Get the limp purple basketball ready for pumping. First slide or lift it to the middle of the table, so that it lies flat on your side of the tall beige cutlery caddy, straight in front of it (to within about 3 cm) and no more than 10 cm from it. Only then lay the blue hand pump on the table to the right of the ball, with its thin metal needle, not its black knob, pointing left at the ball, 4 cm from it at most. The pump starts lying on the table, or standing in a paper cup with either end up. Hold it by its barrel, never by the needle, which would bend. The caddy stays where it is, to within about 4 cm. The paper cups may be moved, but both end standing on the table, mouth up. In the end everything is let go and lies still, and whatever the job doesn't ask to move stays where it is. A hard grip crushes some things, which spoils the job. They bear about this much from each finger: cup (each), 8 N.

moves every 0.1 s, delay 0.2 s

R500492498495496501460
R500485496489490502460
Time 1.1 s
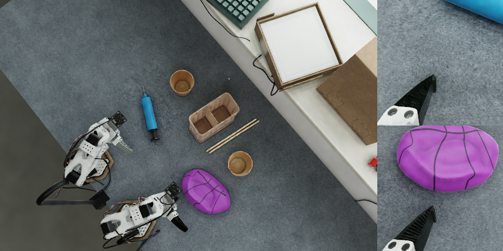C580 R491858251552583521565477428110 L442866311527583549565521427111

R505477494483485503460
R510473494480481505465
R517475495481480507477
R522479495482479509488
R527486494483479510500
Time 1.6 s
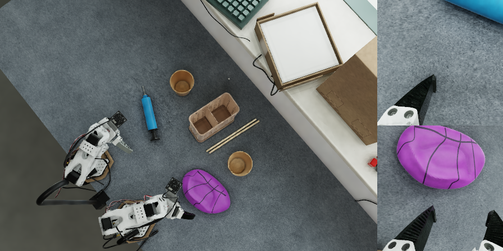C580 R494848249544589510581465453052 L442866311527583549565521427111

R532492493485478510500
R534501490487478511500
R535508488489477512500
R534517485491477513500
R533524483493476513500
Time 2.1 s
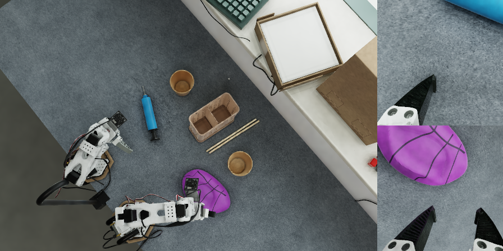C580 R511843244524597497597476504045 L442866311527583549565521427111

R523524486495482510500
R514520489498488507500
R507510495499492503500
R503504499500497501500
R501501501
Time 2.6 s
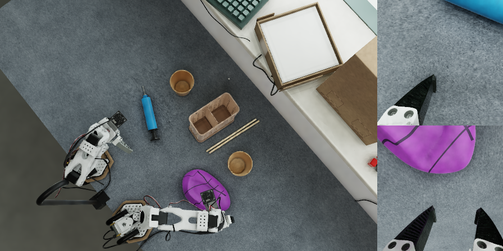C580 R522851237511599494595492531045 L442866311527583549565521427111

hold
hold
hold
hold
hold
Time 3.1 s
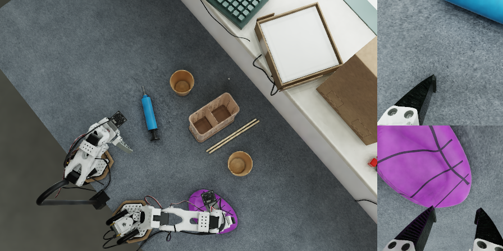C580 R522852237510599494594492532045 L442866311527583549565521427111

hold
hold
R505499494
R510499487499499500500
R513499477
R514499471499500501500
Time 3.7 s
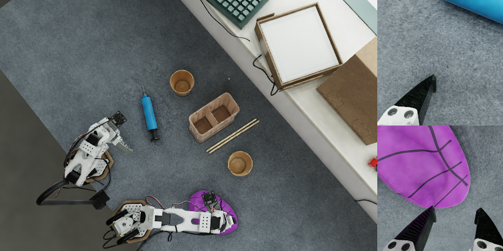C580 R524852235510599493594492534045 L442866311527583549565521427111

R510507470499500501500
R506515472499500501500
R501525486501500505500
R499532498502500506500
R495524510502500507500
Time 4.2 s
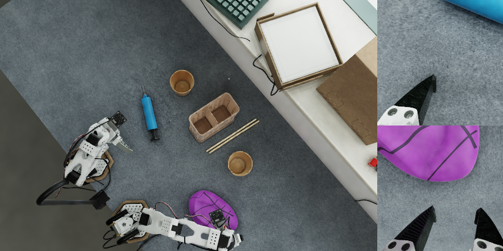C580 R528857223506600493593497535045 L442866311527583549565521427111

R492513518502500508500
R491505522501499505500
R489501521500500503500
R483501524
R479501526500499502500
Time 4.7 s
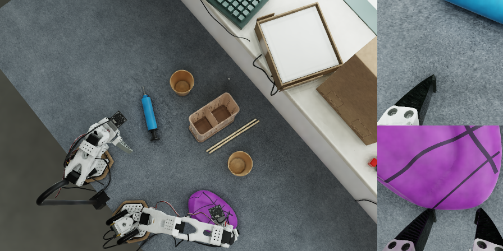C580 R525864229497600495593505537045 L442866311527583549565521427111

R474501530500498502500
R473500532500497501500
R470501533499497501500
R470501532499498501500
R471501532499496502500
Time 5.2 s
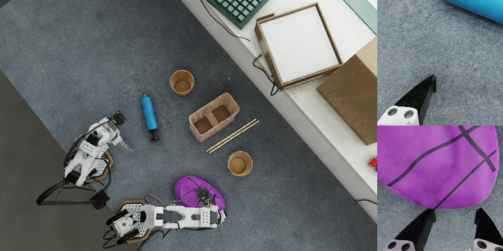C580 R514863243498600494591504540045 L442866311527583549565521427111

R472501532499494502500
R475501535499487501500
R479502537499481502500
R478503538499479502500
R476503537498478502500
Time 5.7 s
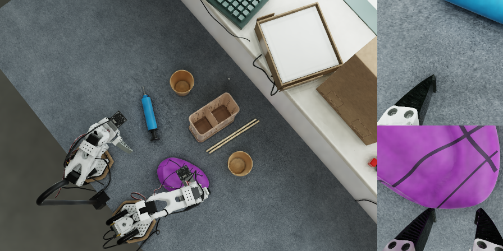C580 R504863259499600493585505552045 L442866311527583549565521427111

R474503533498479503500
R474503528498482502500
R480503519498487502500
R484503512498491502500
R490503506498495502500
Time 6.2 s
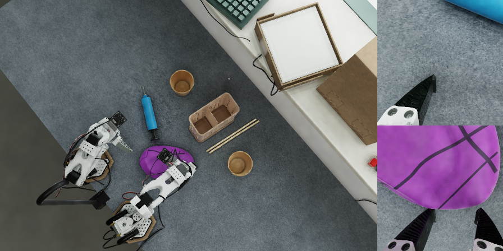C580 R493863276501600494561504579045 L442866311527583549565521427111

R493503502498498502500
R495502500
R495502500
R495503500
R496503499
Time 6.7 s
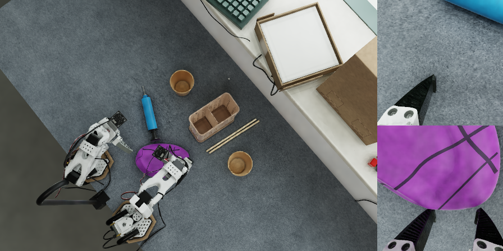C580 R492863277501600493558505581045 L442866311527583549565521427111

R496502499
R497502500
R498502500
R498501499
hold
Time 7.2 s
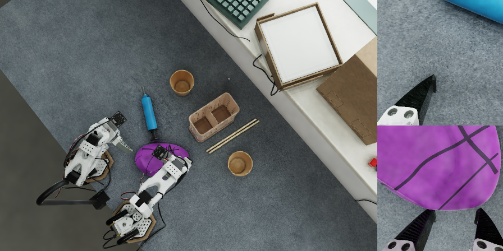C580 R491863277501600493559505581045 L442866311527583549565521427111

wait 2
R507497494500500500511 L497495503499497500500
R514493489501500500511 L494490506499493501500
R514473495505503495507 L491484514498488501500
R513453504510507490500 L489481520497485502500
R501462523507512493500 L487480526497484502500
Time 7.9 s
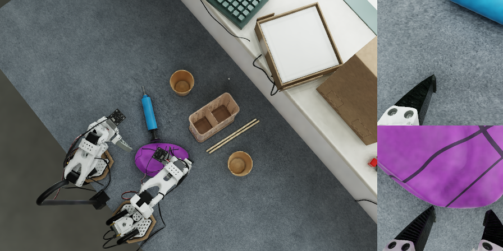C580 R491863274496599488556512582054 L441863312523584548569520431111

R485481533498517500500 L485481530498483501500
R478491539498517500500 L479483535498480501500
R479493542502518496500 L475483539498479500500
R478494544507519494500 L467488540498478500500
R476495547512520494500 L461492541498477500500
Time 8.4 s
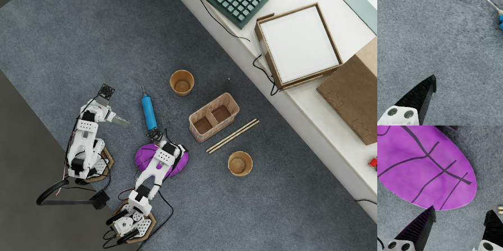C580 R482852289497599486577511562055 L431853329504588547589519458111

R471495545516520495500 L467497530499482500500
R467496543518521498500 L475500519499488500500
R473495533516516500500 L487501509499494500500
R481495522512512501500 L495500502
R494494512508507501500
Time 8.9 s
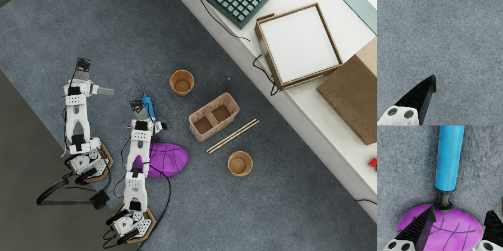C580 R465853309500600505594498534055 L418851342492589545597518482111

R503493506506502500500
R507492504505502500500
R507492504505503500500
R507491505506503500500
R507492504505502500500
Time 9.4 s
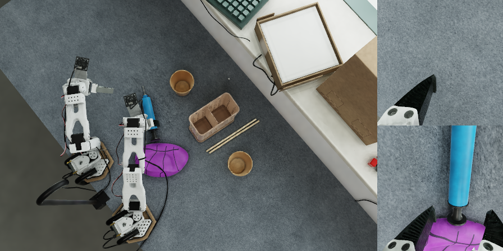C580 R462854310500600506596499529055 L417851343491589545597518483111

R504494504504502500500
R504497502
R502498501
R501498501
hold
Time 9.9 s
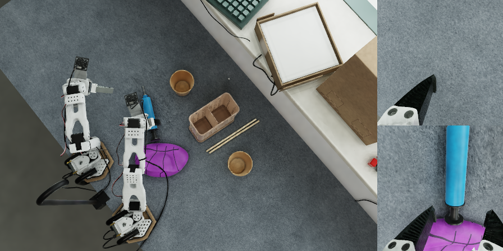C580 R463853311500600509596498528055 L417851343491589545597518483111

hold
hold
hold
R500506502
R501511504502500500500
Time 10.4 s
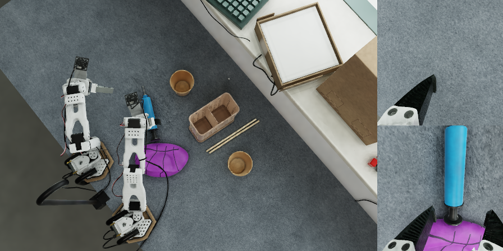C580 R463852312500599511596497528055 L417851343491589545597518483111

R501519507503500500500
R502526505501501500500
R503522506
R505518504500502500500
R505512502
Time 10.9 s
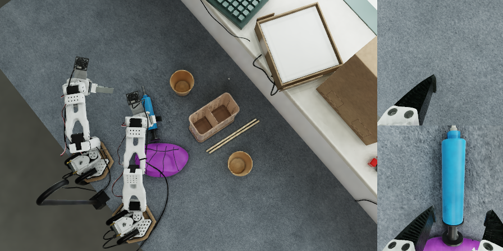C580 R464860315500599517596495527055 L417851343491589545597518483111

R504505502500502500500
R502502501
hold
hold
hold
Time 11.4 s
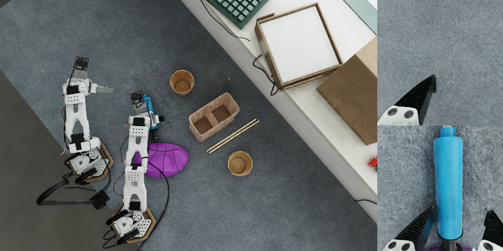C580 R465863317501598518597495525055 L417851343491589545597518483111

R500501500500500500460
R500501500500500500460
R500501499499500500460
R500501499499500500473
R500501500500500500473
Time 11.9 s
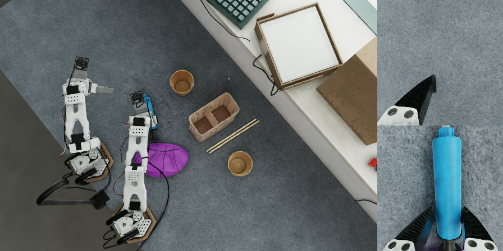C580 R465863317501598518597495525028 L417851343491589545597518483111

R500500500500500500473
R500494500501500500490
R500487500503500500490
R499477500506500500490
R500468502510500500490
R500472502509500499490
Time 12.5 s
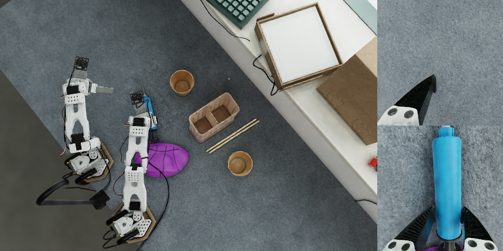C580 R465860316501598518597495525028 L417851343491589545597518483111

R500479502507500500490
R500489501504500500490
R500494501
R501497501
R500497501
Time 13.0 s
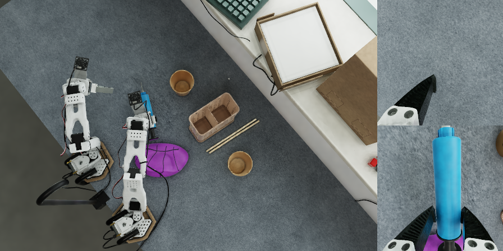C580 R465852316501596527597492524028 L417851343491589545597518483111

R500498501
R500498501
R500497501
hold
R509490494498496498490
R518480487495493496490
R532475478494489494490
R541475471493486493490
R544480461491487493490
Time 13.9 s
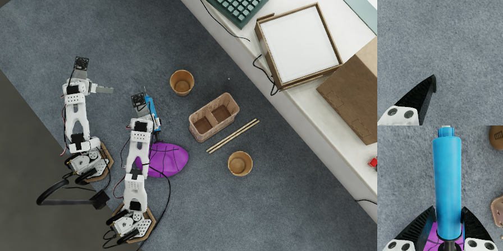C580 R472846311504598521594489533028 L417851343491589545597518483111

R542486457491488495490
R536490451490489497490
R532492447491489498490
R524497444490489500490
R519501441490491503490
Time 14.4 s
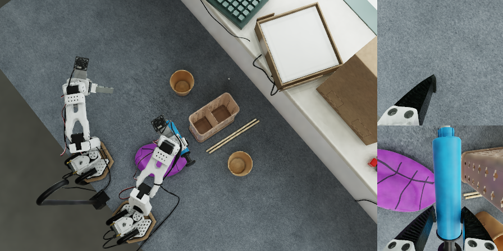C580 R493838288509599507583489555028 L417851343491589545597518483111

R513507440490495507490
R510511440491498510490
R507516441493504515490
R506520442496511518490
R502526454498511518490
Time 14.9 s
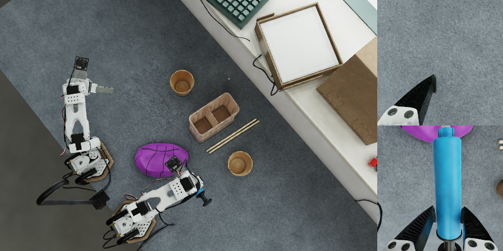C580 R501841257497600492579507561028 L417851343491589545597518483111

R498530466500508517490
R497529482501503512490
R496526492501501507490
R496524499500498505490
R497524500500498505490
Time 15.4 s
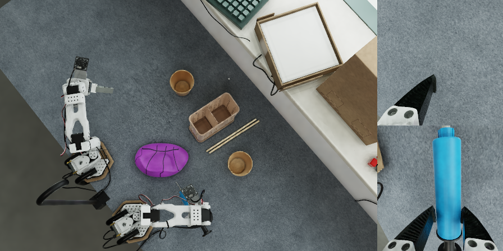C580 R503854242475597493583525549028 L417851343491589545597518483111

R498519500500498505490
R497514501500497504490
R498508501500498502490
R498504501
R498502501
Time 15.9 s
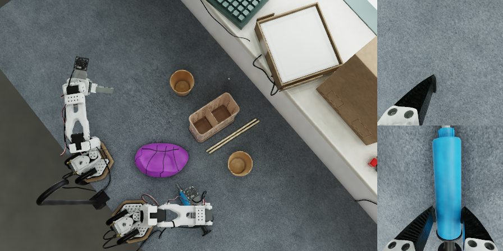C580 R503861242471595493582528549028 L417851343491589545597518483111

R498502501
R498502501
R498502501
R498502500
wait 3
R499501500500499501521
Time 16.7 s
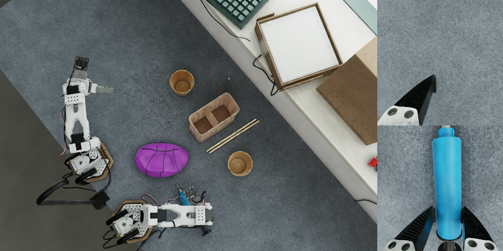C580 R503861242471596493582528550028 L417851343491589545597518483111

R499501500500499501521
R500500500500500500518
R501498500500500499505
hold
hold
hold
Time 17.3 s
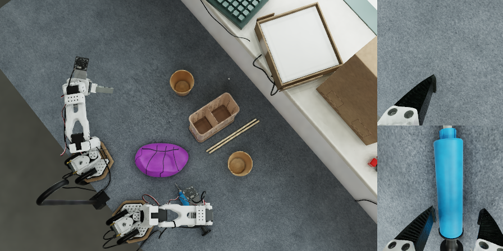C580 R502862242469595493581530551048 L417851343491589545597518483111

R499496499
R498492498500502499500
R503474499500502494500
R508458500500501490500
R511462500500501489500
R508474500500501492500
R504487500500501496500
R503494499
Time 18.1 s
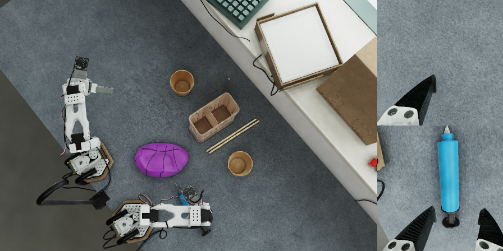C580 R504848242478597494583522551048 L417851343491589545597518483111

R501498499
R501498499
hold
R501498499
hold
hold
